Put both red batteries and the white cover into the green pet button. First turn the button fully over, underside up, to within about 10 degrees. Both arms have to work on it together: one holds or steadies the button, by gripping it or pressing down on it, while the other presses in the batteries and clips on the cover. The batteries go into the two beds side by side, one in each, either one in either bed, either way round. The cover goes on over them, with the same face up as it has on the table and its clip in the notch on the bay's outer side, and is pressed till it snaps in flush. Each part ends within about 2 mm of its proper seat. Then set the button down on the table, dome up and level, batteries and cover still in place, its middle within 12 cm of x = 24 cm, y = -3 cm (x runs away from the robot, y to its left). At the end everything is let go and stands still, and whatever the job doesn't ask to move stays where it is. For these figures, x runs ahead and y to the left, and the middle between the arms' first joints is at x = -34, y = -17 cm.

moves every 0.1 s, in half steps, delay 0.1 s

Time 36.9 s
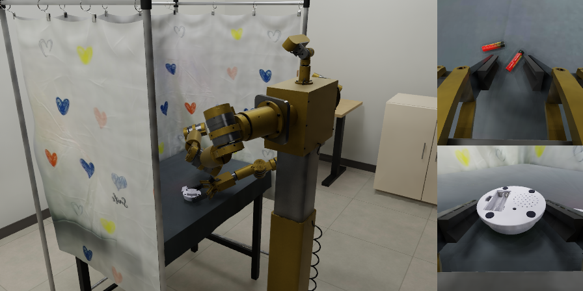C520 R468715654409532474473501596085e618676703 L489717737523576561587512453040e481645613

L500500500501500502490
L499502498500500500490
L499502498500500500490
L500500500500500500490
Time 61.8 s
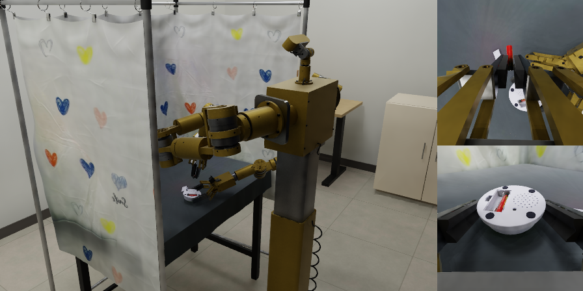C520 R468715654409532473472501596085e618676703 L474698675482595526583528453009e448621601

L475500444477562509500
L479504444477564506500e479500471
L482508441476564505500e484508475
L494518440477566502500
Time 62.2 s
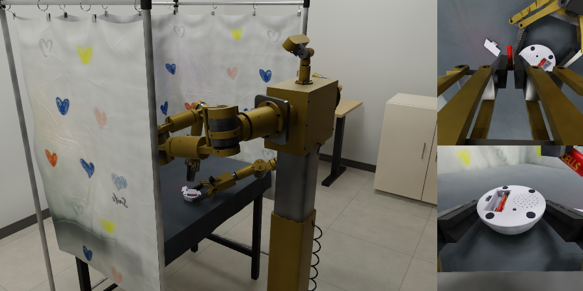C520 R468715654409532473472501596085e618676703 L470698665487597518553522418009e443617596

L494522440477568502500
L494520447480558500500
L496518456484550499500
L498514470490534500500e499518491
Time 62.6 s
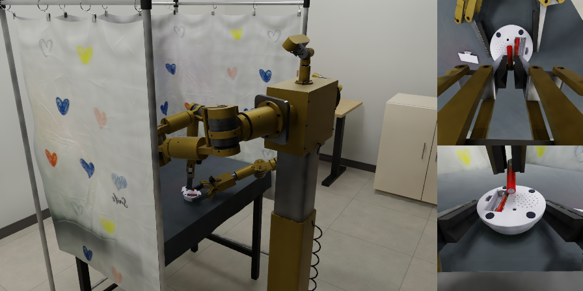C520 R468715654409532473472501596085e618676703 L470702653492599507508507401009e441618592

L498510480493520500500e502520496
L503508490496510498500
L502502499
hold
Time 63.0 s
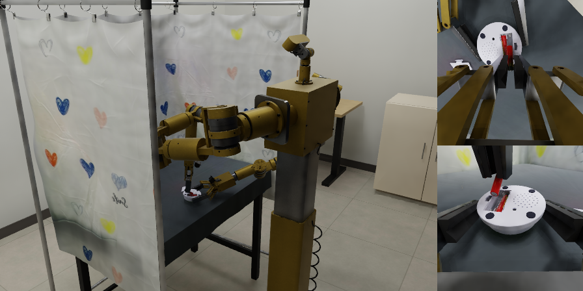C520 R468715654409532473472501596085e618676703 L469704649493600503495503400009e441620590

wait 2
L505510496501498494500
L509520496499498488500
L504522495499498491500
L499520498
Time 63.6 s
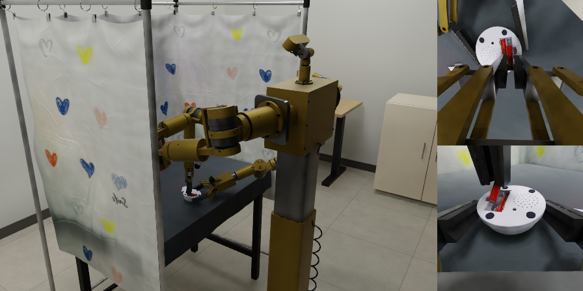C520 R468715654409532473472501596085e618676703 L470707649498600503496503400009e440621589

L499512498500500500514
L499504498500500500510
L500502500500500500507
hold
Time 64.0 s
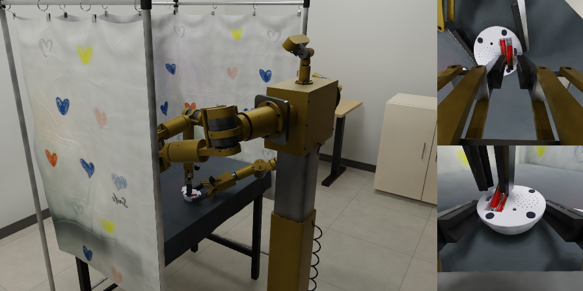C520 R468715654409532473472500596085e618676703 L470708649499600504496504400019e440622588

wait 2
L502486499
L502474499
L501482502502494489495
L500492507502488476495
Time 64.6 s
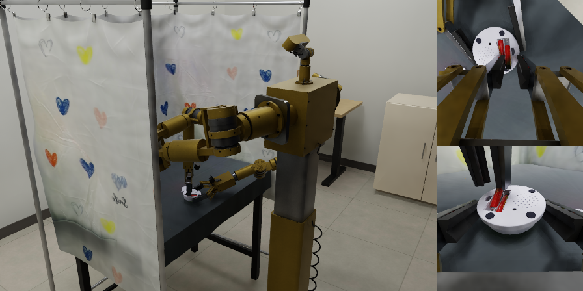C520 R468715654409532473472500596085e618676703 L471706649500600503496503400019e440622587

L495498506502484472491
L495498506502484472492e492522469
L495498504500490483494e497518482
L500502500498496494495
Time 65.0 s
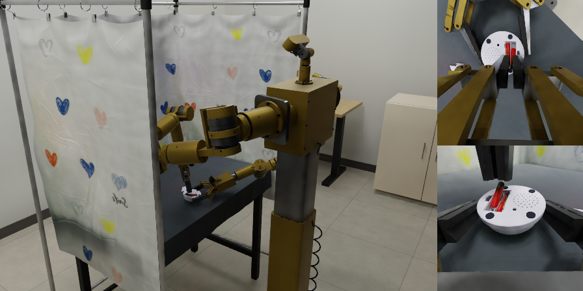C520 R468715654409532473472500596085e618676703 L470704650519598506507505400003e437623582

hold
hold
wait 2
L500510500
L500520497
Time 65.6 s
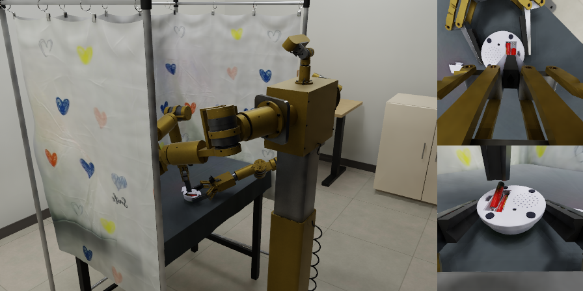C520 R468715654409532473472500596085e618676703 L471705651520598506507504400000e438624582

L505518496
L512512499
L513508501
L513508498
